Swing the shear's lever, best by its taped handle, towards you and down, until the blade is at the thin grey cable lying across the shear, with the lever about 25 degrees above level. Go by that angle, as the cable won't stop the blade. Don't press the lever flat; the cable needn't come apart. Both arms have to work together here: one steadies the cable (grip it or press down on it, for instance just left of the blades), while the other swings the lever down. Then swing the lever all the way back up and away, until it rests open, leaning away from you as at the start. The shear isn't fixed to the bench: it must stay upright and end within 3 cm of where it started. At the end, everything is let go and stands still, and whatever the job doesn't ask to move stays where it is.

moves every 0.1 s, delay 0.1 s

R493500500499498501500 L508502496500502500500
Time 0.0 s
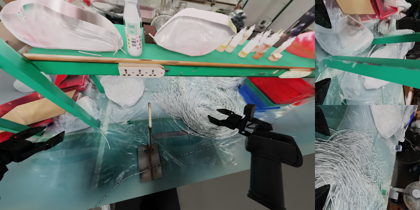C557 R610626325459557571585497552094e593586206 L393632291519558579598497478095e446587182

R486501499498495502500 L515504491499505501500
R478500499496492504500e520493499 L525508485498508501500e495490473
R474501499495491504500e525491500 L530509482498509501500e492486467
R474503497495490503500 L532512478497510502494
R472502498495490504500 L532511479498510502494
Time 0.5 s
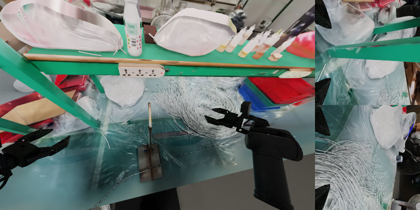C557 R599626324446558561578507562094e599584207 L405635285528560575594499466095e445583173

R472502499495490504500 L532509480498510501492e494484472
R472500500495490504500e516494510 L532510480498509501495e488481471
R472500499495491505495e516494511 L532511478497510502495
R474501499495491504495 L534511478497510501500
R472502499495490504495 L532510480498510502495e491483480
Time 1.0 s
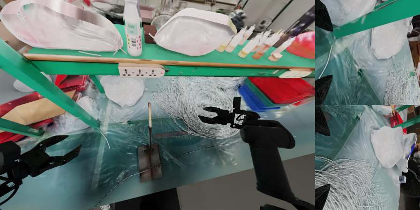C557 R585627323432558546566519573092e605582213 L420639276538562568587501451086e443577162

R472501500496490504500 L532510480498510502500e487481480
R472500500496490505500 L533510478497511501495
R472500499495490505500 L533509479498510501500
R473500500495491504500 L532509480498509501500
R473500500495491504500 L532509480498509501500e488484488
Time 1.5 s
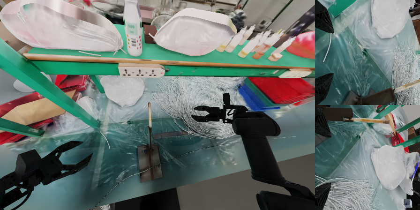C557 R570628321420555526549532581089e606581222 L438643266548566559576502436081e440570154

R472500500495490505500 L532509481498510501495e485483489
R472500500496490505500 L533510478498511502495
R472500500496491504500 L533509479498510501494
R472500500495491504500 L533508480498509501500
R472500500495490505495 L532508481498510501500
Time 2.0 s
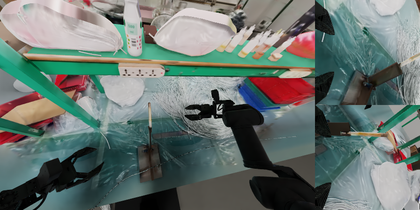C557 R557628320414550509533542584089e605581232 L452647258554569549565503424075e437565151

R472500500496490505495 L533507480498510501500e493492496
R472500500496491504495e499494525 L532507480498510501495e493492496
R471499500495491505500e499493526 L533508480498510501495
R475501500495490504500 L532508481499510501494
R474500501496490504500 L532507481499510501500
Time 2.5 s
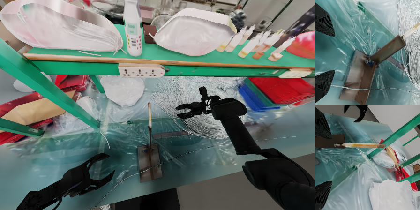C557 R543629318410542490515552584084e603579244 L467651249560571537551502414070e436562149

R471499501496491504500 L532507480498509501495
R472500500496491504500 L531506482498509501500
R482499501497494503500e496492520 L520504488499506500500
R485499502498495503500e499491518 L517503491499505500500
R489502500498495501500 L516505490499505501500
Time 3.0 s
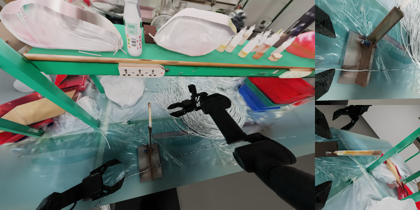C557 R532629318409534475500558582084e597577255 L479654241562573527539501408066e435562149

R486501500497495501500 L518503491500505500500
R487499500498496502500 L514502493500504500500
R489499501499497502500 L511502495499503501500
R492500500499497501500e499493511 L509502496499503501500
R493500500e501492511 L508501497
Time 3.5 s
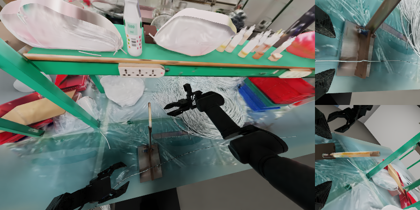C557 R526628317410530468492561579084e593574261 L486656238563574522533500406066e436562149

R498501500499498500500 L506501497
R497501500 L505501497500502500500
R494500500499498501500 L506501496
R494500500 L506502496500502500500
R496500501e501494508 L504501498
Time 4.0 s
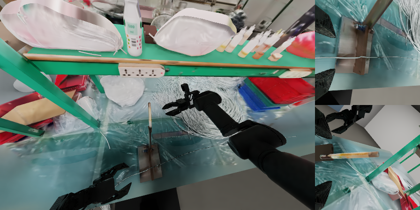C557 R524629317411529465490562578084e593572264 L489656236563575520530500405066e436563149

Re503494506 L502501500
R503502500
hold
hold
hold
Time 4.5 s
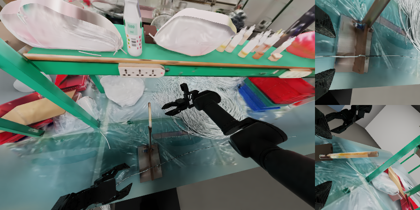C557 R524629318411529465490562578084e593571265 L489656236564574520530500405066e436563150

hold
R493502496500499500490 L505506500500500500491
R486504492500499500490 L511511501500501500491
R478505487500499500484 L518515502500501500486
R476506485500500500488 L520518504500500500490
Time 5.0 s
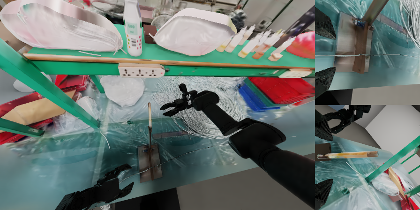C557 R520630316411530465490562578074e592573264 L492660236563575520529501404057e437565151

R475506484499500501485 L520518503500500499487
R478505485499499501489 L517516503500500499491
R484504489500499500493e500502497 L513512502500500499494
R487503491500500500491e502501498 L512509502500500500492
R491504492500499499493 L510508502500500500494
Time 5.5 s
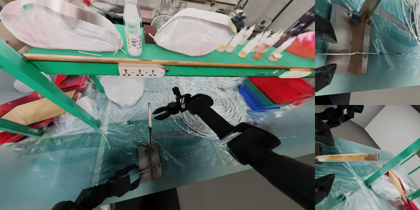C557 R510632310411529465490562578059e591575260 L500668237563575519529500404043e441570155

R491503493500499500494 L509506502500500499495
R491502495 L506506501e496504506
R494502495 L505504501e495503505
R495502495 L504504500
R495502496 L504503501
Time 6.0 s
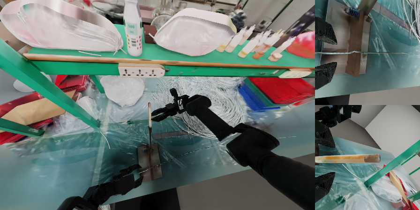C557 R507633308411529465489562578053e591576260 L503671238564574519528500404039e441572157

R494502496 L505504501
R493502495 L505504501
R495502496 L504503501
R497501497500500500460 L502501501500500500461
R499501499500500500460 L502499501500500500461e496500502
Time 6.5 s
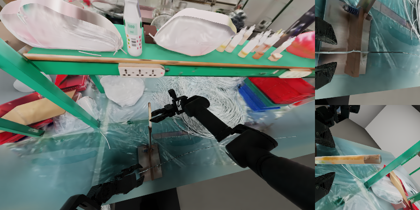C557 R505634307411529465489562578036e590577259 L504672238564575519529500404019e441573158

R500500499500500500460 L501499500500500500471e496500502
R500500499500500500473 L500499500500501500490
R500499499500500500483
R500499499499500500483
R500499499499499500483
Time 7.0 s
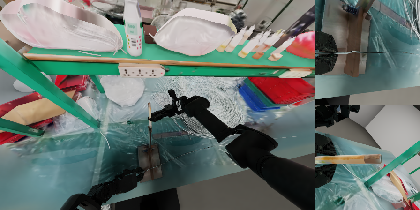C557 R505634307411529465490562578017e590577258 L504672238564575519528500404003e441573158

hold
hold
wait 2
R501494494504500501490
R502488488508500502490
R503482479513500503490
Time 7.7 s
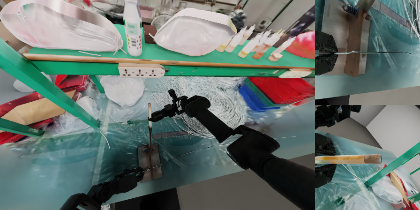C557 R505632305411531467489557581017e594577254 L504672238564575519528500404003e441573158

R504478474516500504490
R505478469517499504490
R505479468517499504490
R506481466517500504490
R506483465517500504490
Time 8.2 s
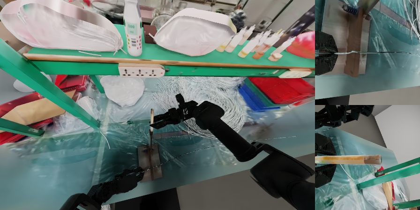C557 R508622290409535478487526596017e611577235 L504672238564575519528500404003e441573158

R506486464517499504490
R506488464517499504490
R506490463517500504490e517489457
R506492462517500504490e515487457
R506495462516500504490
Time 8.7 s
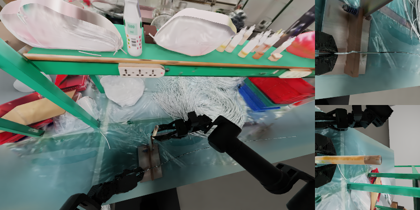C557 R511617275407534487485497599017e620572217 L504672238564575519528500404003e441573158

R507497462516500503490
R507500462516500503490
R507502462516500503490
R507505463516500504490
R507506463516500504490
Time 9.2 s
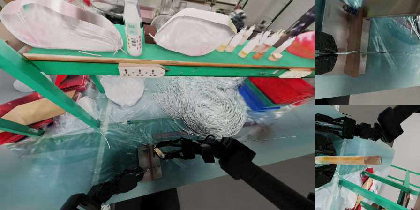C557 R514618257405531497486465593017e625564201 L504672238564575519528500404003e441573158

R506509465516501504490e493493469
R506511465516501504490e490496470
R506513467515501504490
R506515468515501503490
R506517469516501503490
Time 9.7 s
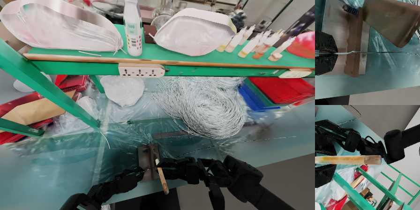C557 R517624241403525506489437577017e621562189 L504672238564575519528500404003e441573158

R506519470516501504490
R506521472515500504490
R505521475514500503490
R504513484508501502490
R503512487507501502490
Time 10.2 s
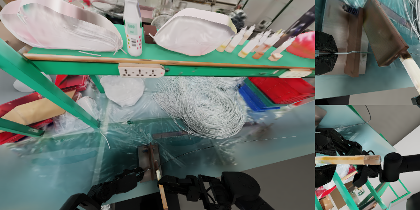C557 R519633229402517512493419558017e613564182 L504672238564575519528500404003e441573158

R503515485509500502490
R503514486508500501490
R503511489506500501490
R502510491504500501490
R502509492503500501490
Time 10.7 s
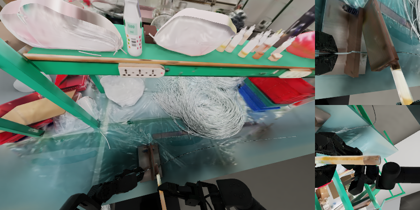C557 R520639224402513515495411546017e612565181 L504672238564575519528500404003e441573158

R502508493503499501490
R502507493503499500490
R502507494503499500490
R502506494503500500490
R502506494502500501490
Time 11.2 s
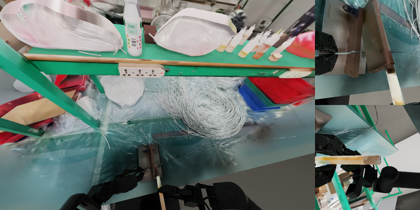C557 R520641222402511515496409541017e611566181 L504672238564575519528500404003e441573158

R502505495
R501503496
R501502497
R501502497
R501502497
R501502497
R501501497
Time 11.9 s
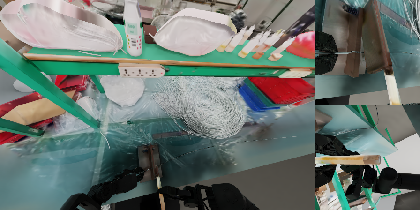C557 R520642221402510515497408540017e611566182 L504672238564575519528500404003e441573158

R501501497
R501501498
R501501498
R501501498
R501501498
R501501498
R501501498
R501501498
R501501498
R501501498
R500496502497499499490
R499491506494499498490
R498481514490500498490
R496471522487502499490
R495465529486503501490
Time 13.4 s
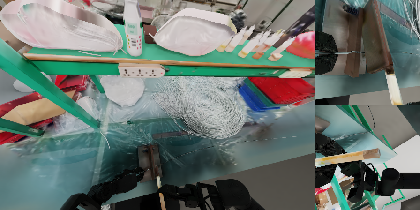C557 R520639223402519511490417554019e612565181 L504672238564575519528500404003e441573158

R494466531486502501490
R493468534487502501490
R493469536487502500490
R493471538487503500490
R493473539487503500490
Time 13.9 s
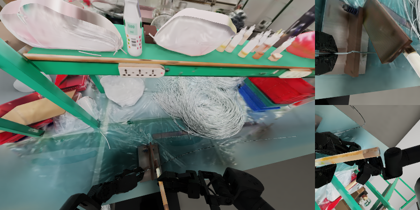C557 R518627236404526504487439578019e616564185 L504672238564575519528500404003e441573158

R493476540487502499490
R493479541487502499490
R493482541487502499490
R493484542486502498490
R493487542486502497490
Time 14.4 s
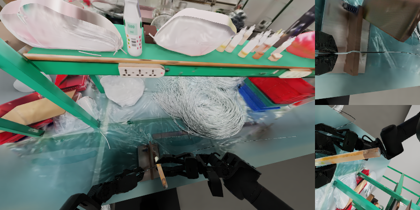C557 R515620250405530497485462591019e621565193 L504672238564575519528500404003e441573158

R494490541487502497490
R494493540487502497490
R493495541486502497490
R493498541486501497490
R493500540486501497490
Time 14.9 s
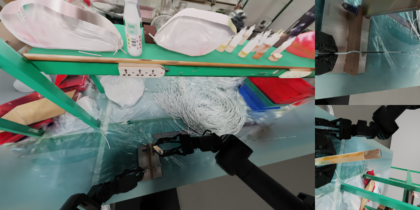C557 R512617267406533488484490598018e619571207 L504672238564575519528500404003e441573158

R493503539485502497490e482519533
R493504538485502497490e480518534
R493507538485502497490
R493510537485501496490
R493512535485501496490
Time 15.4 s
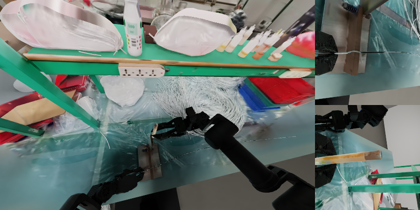C557 R509619283408533479485518597018e610578224 L504672238564575519528500404003e441573158

R493513534484501496490
R494516532484501497490
R494517531484500497490
R494518527485500496490
R495517523488501496490
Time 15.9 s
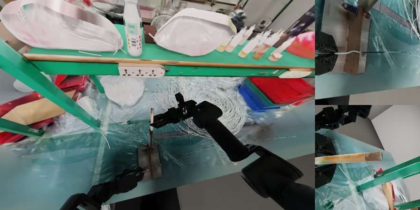C557 R506626298410531470486546588018e600581242 L504672238564575519528500404003e441573158

R495514518490501497490
R497509510494500498490
R497508507496500498490
R497508507495500499490
R497508507495500499490
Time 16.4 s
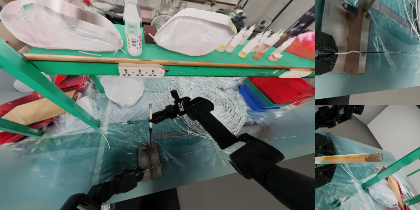C557 R505631304411529466488557581018e592580252 L504672238564575519528500404003e441573158

R497507505496500499490
R497506504496500498490
R498504502
R498504502498500499490
R498504502497500500490
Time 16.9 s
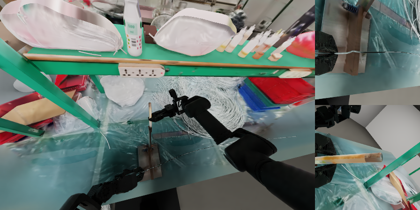C557 R505633307411529465489561578018e589578257 L504672238564575519528500404003e441573158

R498505503497500499490
R498504502
R498502501
R498502500e502497504
R498501499e503497503
